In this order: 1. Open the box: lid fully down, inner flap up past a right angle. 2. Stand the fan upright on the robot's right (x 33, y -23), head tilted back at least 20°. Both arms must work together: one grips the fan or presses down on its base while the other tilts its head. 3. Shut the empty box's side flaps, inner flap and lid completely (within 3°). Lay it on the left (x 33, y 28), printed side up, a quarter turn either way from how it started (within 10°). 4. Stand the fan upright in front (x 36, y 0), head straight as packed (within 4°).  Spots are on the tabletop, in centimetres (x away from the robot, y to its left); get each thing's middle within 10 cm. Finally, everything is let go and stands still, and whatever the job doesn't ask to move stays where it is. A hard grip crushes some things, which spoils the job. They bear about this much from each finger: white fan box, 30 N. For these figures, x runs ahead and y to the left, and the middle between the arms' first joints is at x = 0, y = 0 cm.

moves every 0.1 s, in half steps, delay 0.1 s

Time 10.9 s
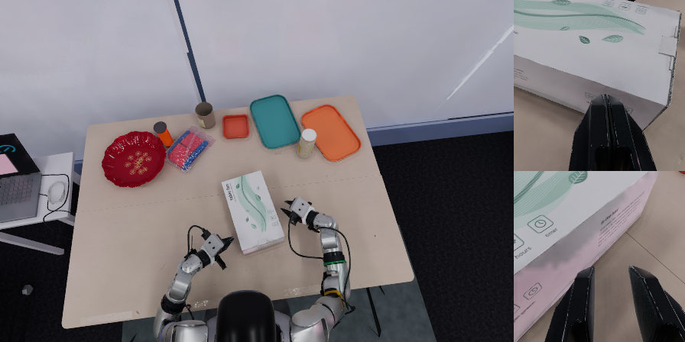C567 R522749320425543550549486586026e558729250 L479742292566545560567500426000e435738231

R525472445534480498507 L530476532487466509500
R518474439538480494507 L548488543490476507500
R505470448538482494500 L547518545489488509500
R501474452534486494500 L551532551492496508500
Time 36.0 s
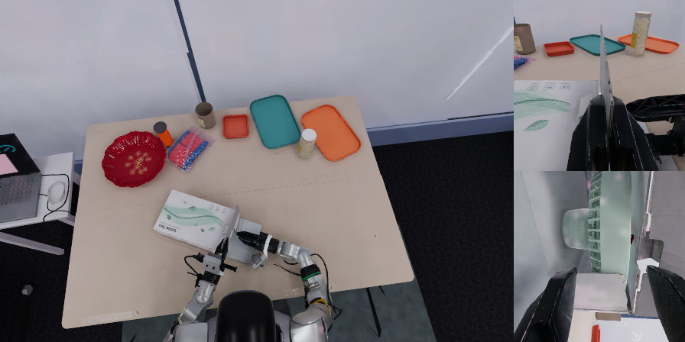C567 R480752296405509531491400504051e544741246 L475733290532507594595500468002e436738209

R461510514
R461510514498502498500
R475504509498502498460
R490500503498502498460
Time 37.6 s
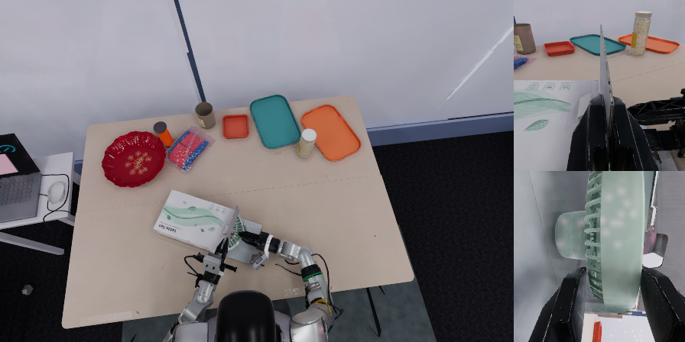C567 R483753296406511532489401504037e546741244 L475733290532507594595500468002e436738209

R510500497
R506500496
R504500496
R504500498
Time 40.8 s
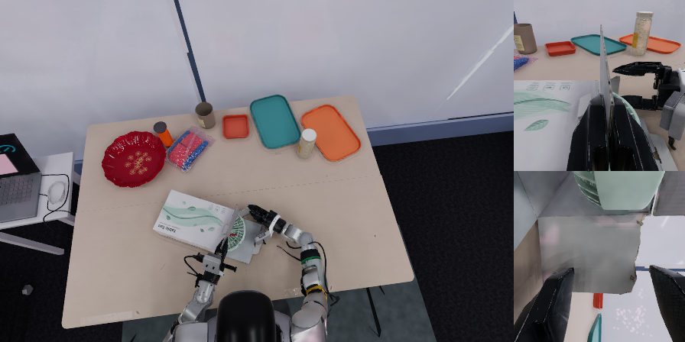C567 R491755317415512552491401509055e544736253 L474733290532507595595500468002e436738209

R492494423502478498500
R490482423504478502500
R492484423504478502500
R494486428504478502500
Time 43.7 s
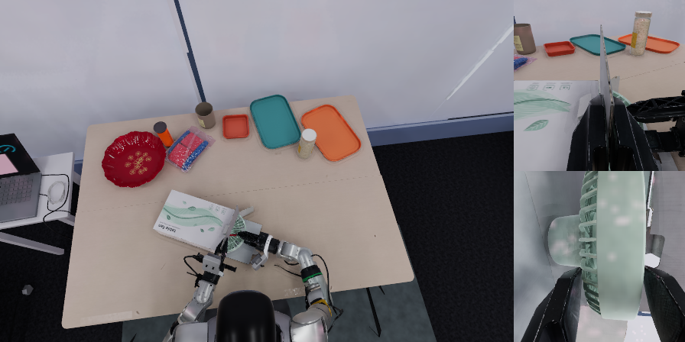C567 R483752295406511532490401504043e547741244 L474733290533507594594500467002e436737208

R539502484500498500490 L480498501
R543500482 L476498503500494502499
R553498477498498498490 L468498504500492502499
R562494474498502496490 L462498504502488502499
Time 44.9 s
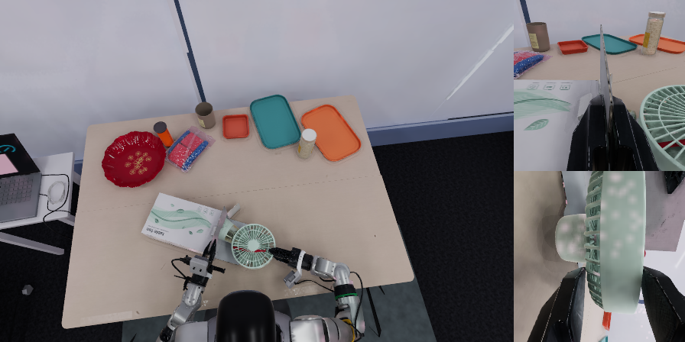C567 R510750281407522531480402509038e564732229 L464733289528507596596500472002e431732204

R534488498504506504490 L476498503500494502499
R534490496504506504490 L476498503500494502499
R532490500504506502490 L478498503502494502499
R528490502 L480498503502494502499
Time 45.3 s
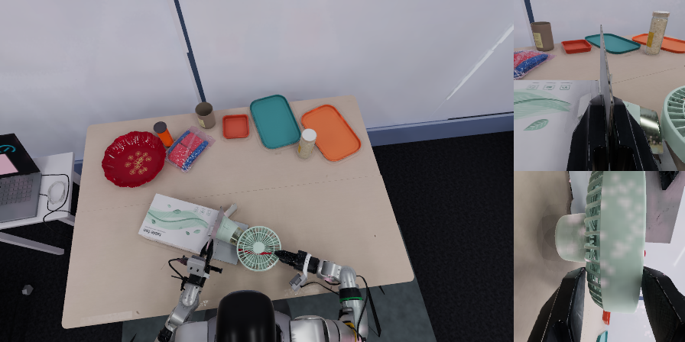C567 R514749279408521532481402509038e566730227 L462733289528507596596500472002e430731203

R528490502 L480498503502494502499e486488501
R524490501 L480500503502494502499e486488503
R524492499 L480498503502494500499
R524492499 L482498503500492498499
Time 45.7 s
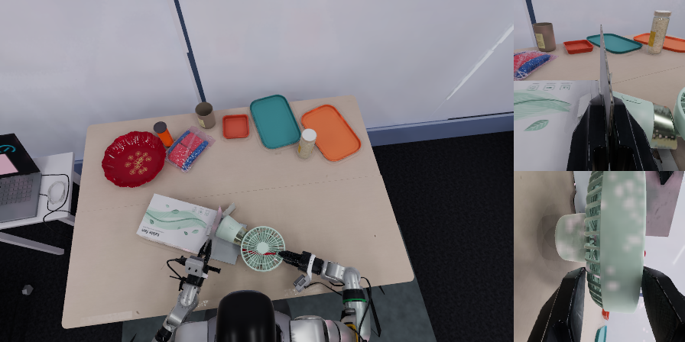C567 R517749279408521533481402509038e567729226 L461733288528506596596500472002e429730203

R522492499 L482498503500494500499
R518492503 L484500503500494502499
R512492503 L486498503502494502499
R510492505 L488498503502494502499
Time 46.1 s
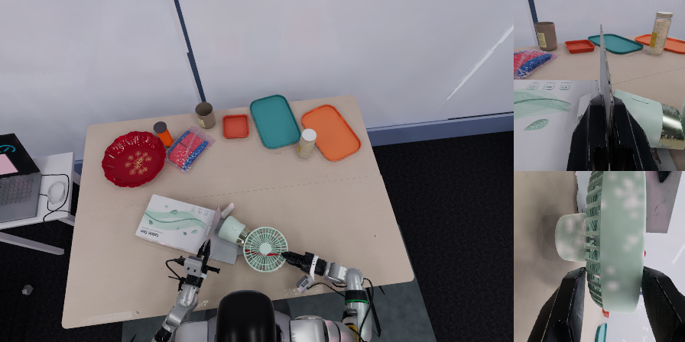C567 R518749278408521533481402509038e567729226 L460733288527507596596499473002e429729203

R510492505 L488500503500494502499
R510492505 L488500503
R508494504 L492500502
R504494502 L494498502
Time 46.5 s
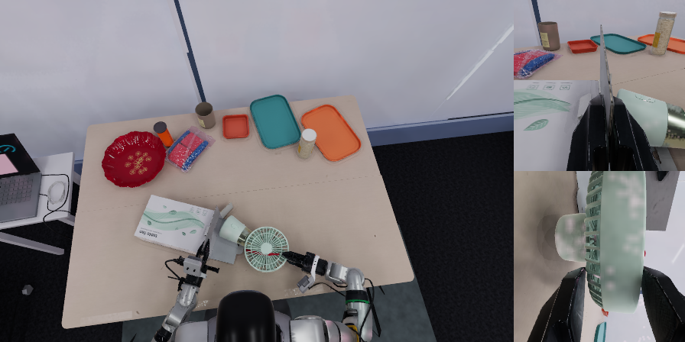C567 R519749279408520534482402508038e567729226 L459733289525507597597500475002e429729203

R502496502 L496498502
hold
hold
hold
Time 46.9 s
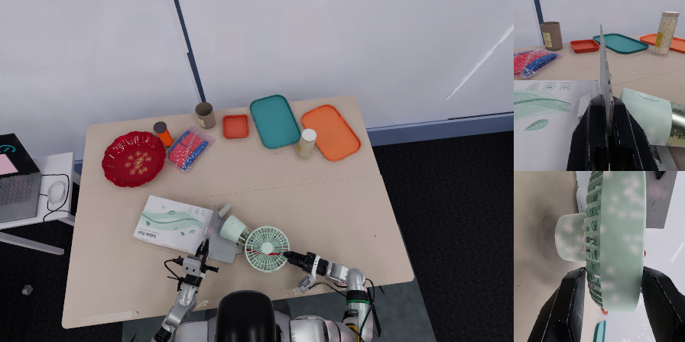C567 R520749279408520534482402508038e567728226 L459733289524507597597500476002e429729203

hold
hold
hold
hold
L502500500502502500540
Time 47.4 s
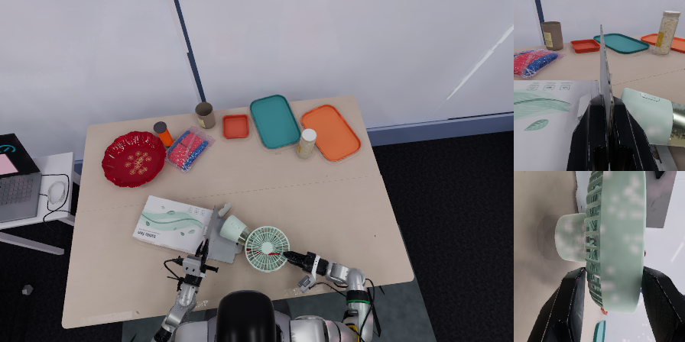C567 R520748279408520534482402508038e567728226 L459733289524507597597500476002e429729203

L502500500502502500540
L506494498504504498537
L506492498504502498517
L506494498502502498506
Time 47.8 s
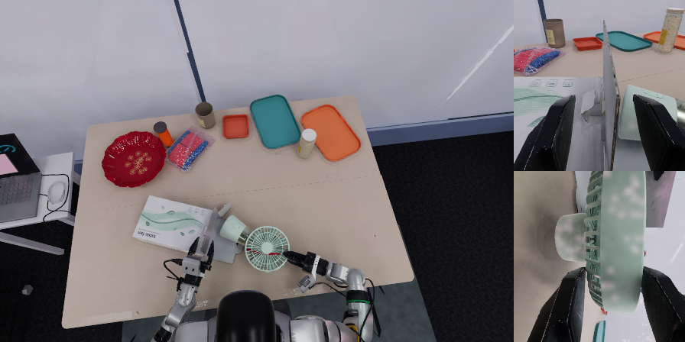C567 R520748279408520534482402508038e567728226 L458734289523508597597500477048e429729203

L504496498
hold
hold
L506454506501512510509
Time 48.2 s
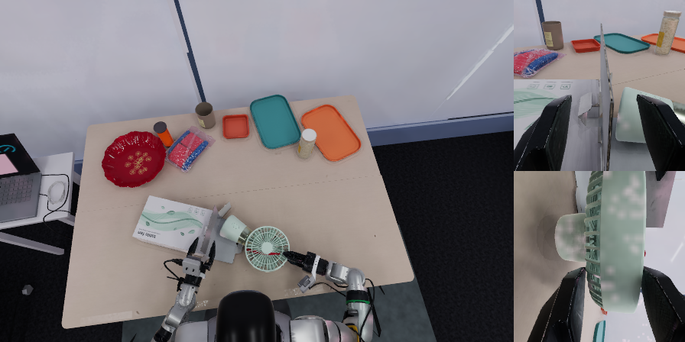C567 R520748279408520534482402508038e567728226 L458733289524507597597500476049e427728204

L513410513503522522509
L525418515500526532510
L529452514496522534506
L527492514492518538508
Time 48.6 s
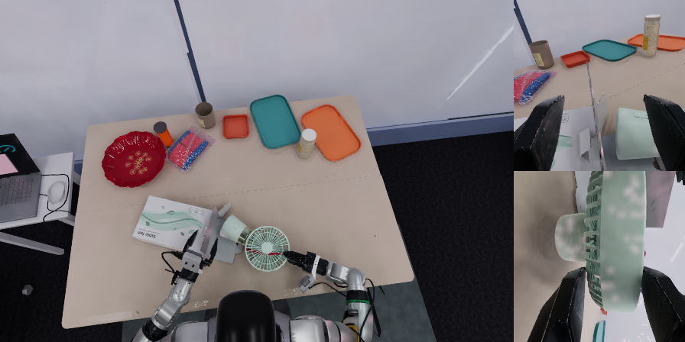C567 R520748279408520534482402508038e567728226 L463720291538512592590519460063e419720214

L527508514492516540505e468450568
L527516516492514542507e476450571
L529520514490514541505
L527522516488512541507
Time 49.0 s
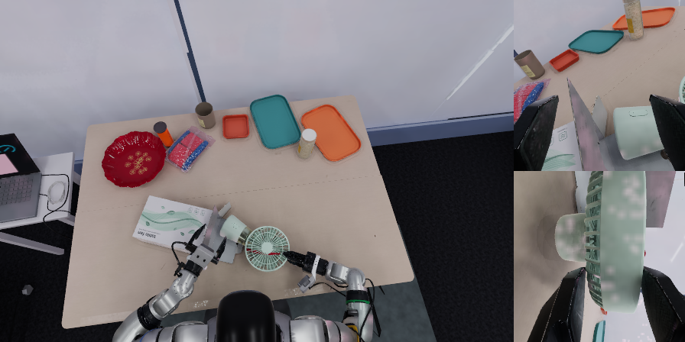C567 R520748279408520534482402508038e567728226 L470720294544523587577539450072e416714226

L525526514488512541505
L521530511487514543506
L517532513485514543500
L511534511486516541500
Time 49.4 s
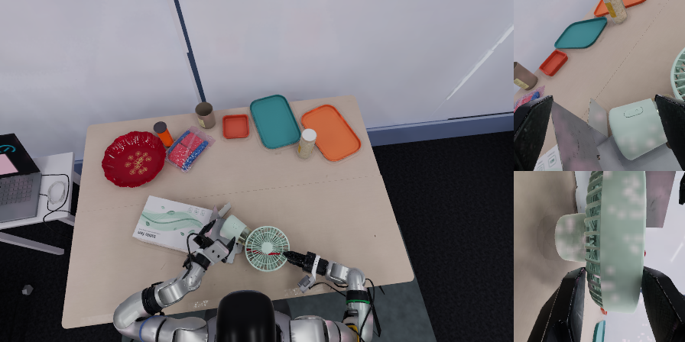C567 R520748279408520534482402508038e567728226 L476722295547536581561553441078e416710237

L508534508486518539500
L502532506486520537500
L499524510490522535500
L498524508488524533500
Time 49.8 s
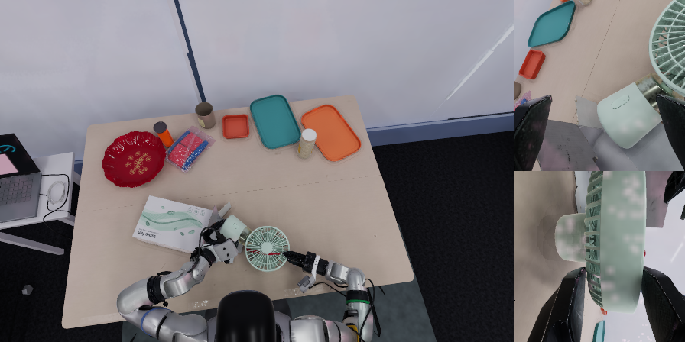C567 R520748279408520534482402508038e567728226 L479729293550555567535558426078e419705246

L495520510490524533500
L497518510490524531500
L497516510492524532500
L497518512492524532500
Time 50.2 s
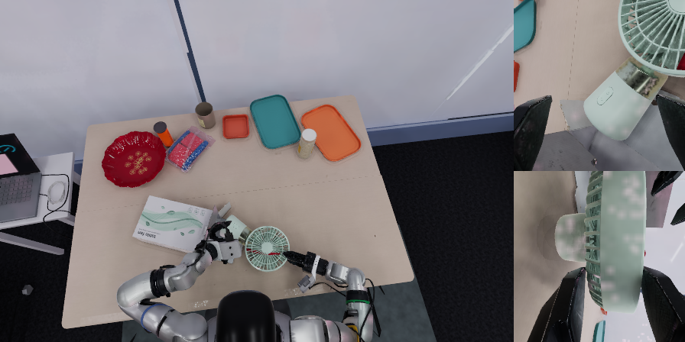C567 R520748279408520534482402508038e567728226 L480733293549568554513556418078e420701249

L499516512492526532500
L501516510490526529500
L501516510492526532500
L501514512492526530500
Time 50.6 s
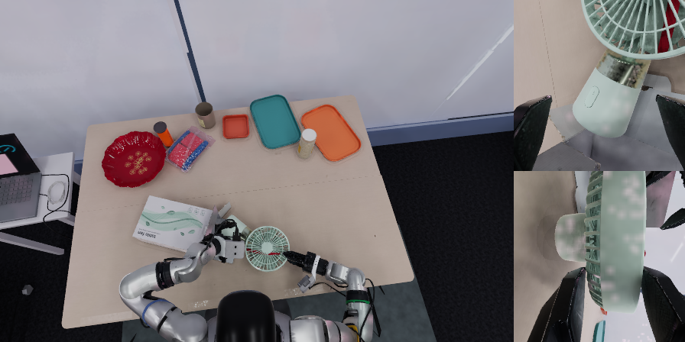C567 R520748279408520534482402508038e567728226 L482738291544582537483548414078e424697254

L501514512492526532500
L497504516497514520500
L499502516499514518500
L499500516499514516500
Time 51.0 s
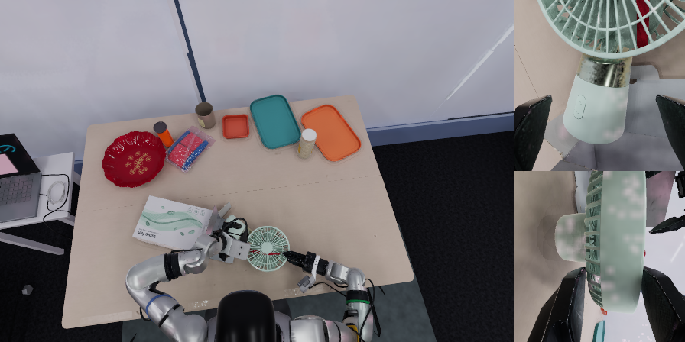C567 R520748279408520534482402508038e567728226 L482741291537589527468540414078e427696258

L503498516499516518500
L501498516499516518500
L503498516499516518500
L503500518499516518500
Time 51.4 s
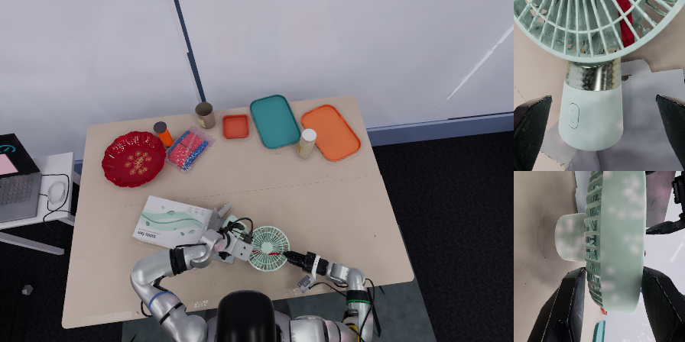C567 R520748279408520534482402508038e567728226 L483743290529594519452531418078e430695261

L503494518501508512500
L499488520506500504500
L499482520508496500500
L501480520508496498500
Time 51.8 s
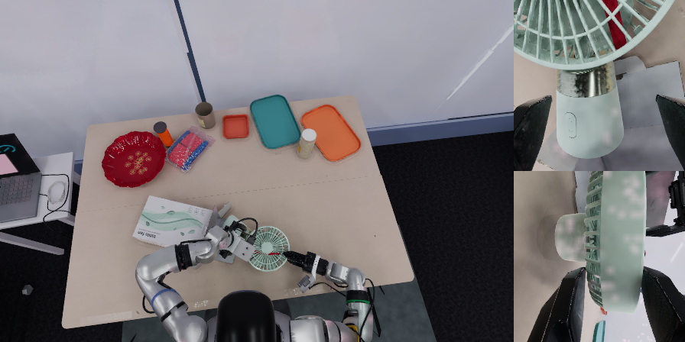C567 R520748279408520534482402508038e567728226 L483745290525596515446526420078e432694263

L501480520508496498500
L503480520508496496500
L501484516506496496500
L501490512
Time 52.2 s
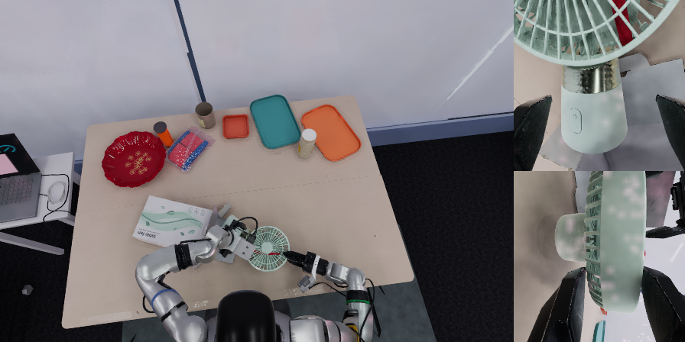C567 R520748279408520534482402508038e567728226 L483744291525595517447528420078e432694263

L500492508
L500496504
hold
hold
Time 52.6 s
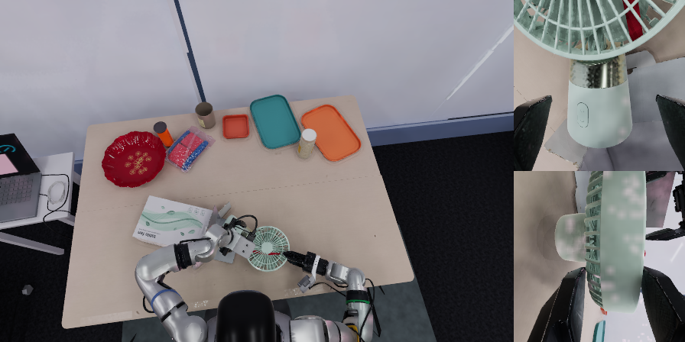C567 R520748279408520534482402508038e567728226 L483743293525595519448530420078e433694263

hold
L508526506
L515546513
L513548513
L510544509
L508540506
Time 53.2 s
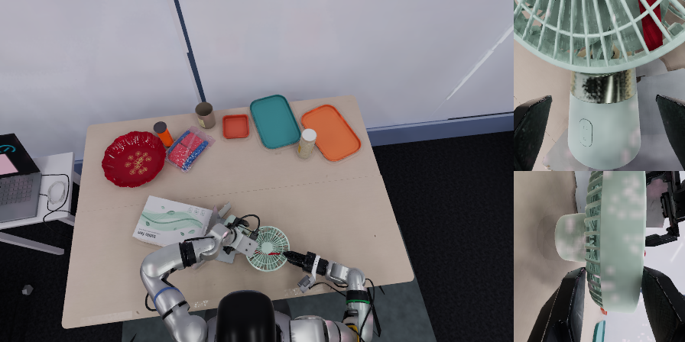C567 R520748279408520534482402508038e567728226 L485749295526595519449530420078e435697264

L510540505
L504528502
L504524500
L504522500
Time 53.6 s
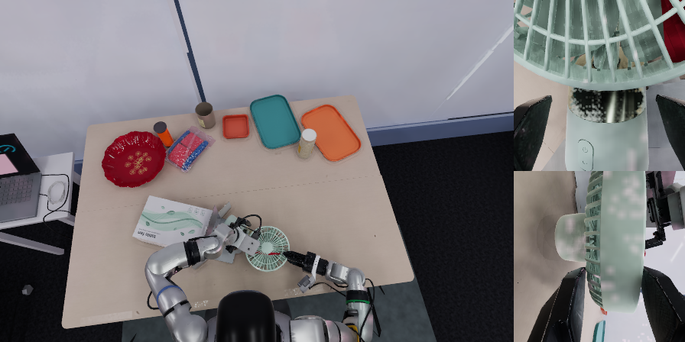C567 R520748279408520534482402508038e567728226 L486753296526595520449531420078e436700265

L506522500
L504522498
L504522498
L504524498
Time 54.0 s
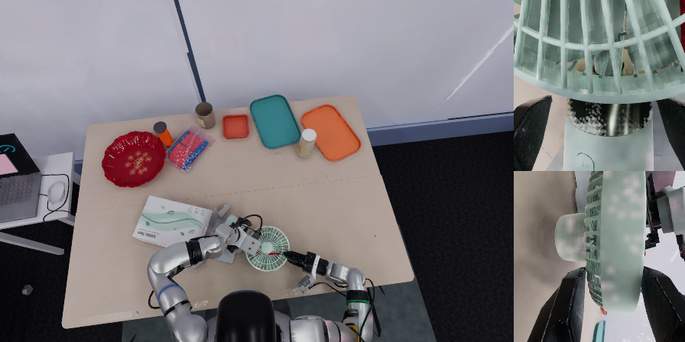C567 R520748279408520534482402508038e567728226 L487756297526595520449530420078e437702266

L504518496
L502512496498500502460
L502508494498500502460
L502506494498500500460
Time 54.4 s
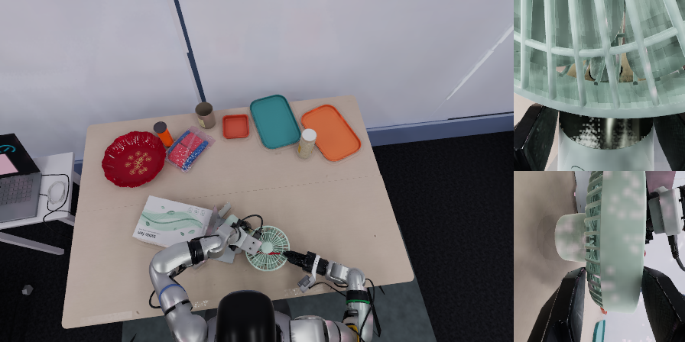C567 R520748279408520535482402508038e567728226 L487758297525595519449530419064e438703266

L504504494498500500460
L504504494498502500460
L502504494498502500460
L502504494
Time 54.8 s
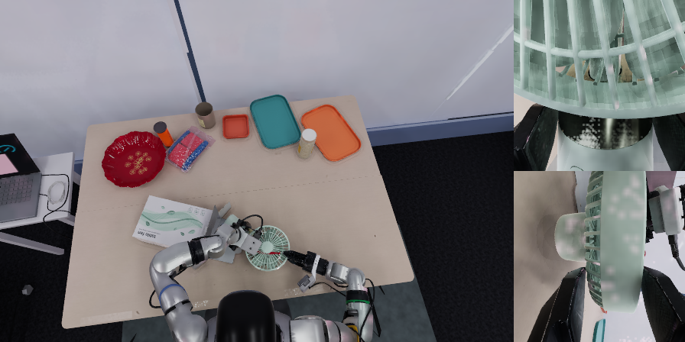C567 R520748279408520535482402508038e567728226 L487758297525595520449530419064e438703266

L502504496
L502504496
L502502496
L500502496
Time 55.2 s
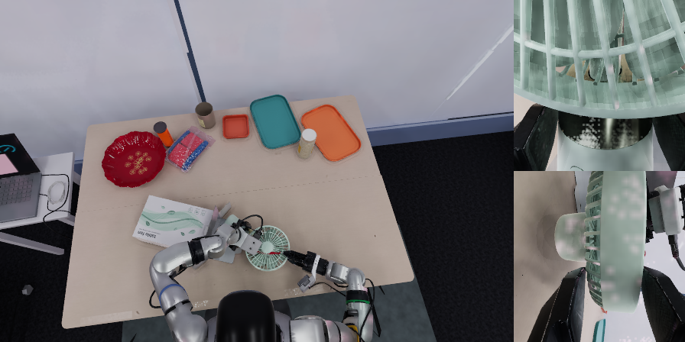C567 R520748279408520535482402508040e567728226 L487758297525595519449530419064e438703266

L500502496
L502502496
L502502496
hold
R500500498500500500531
R500500498500500500531
R500502500500500500526
R504508502498502498507
R504508502 L498496504
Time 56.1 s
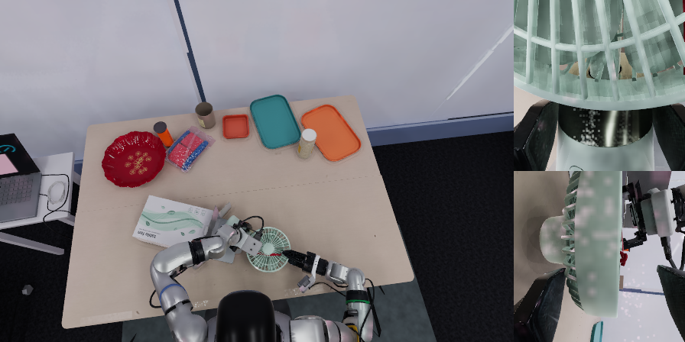C567 R519747279408518534484402508067e567729226 L488759296525595518448529420064e438703266

R504508502 L498496504
R502506502 L498496506
R532500506494502498500 L498498504
R560494509490502501500 L498498506
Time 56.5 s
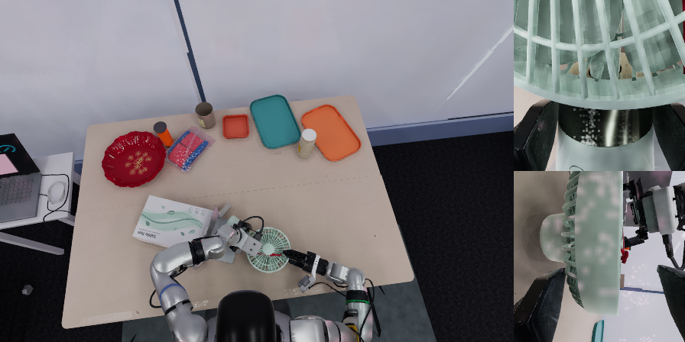C567 R522748280408519535483402509067e568727228 L488759296525595518448529420064e438703266

R577488513486502503500 L498498504
R577486513477506509514 L506468506498490494490
R576486510471508510514e518452541 L516440509495482486490
R564488506471508512508e516454539 L521428509495482484490
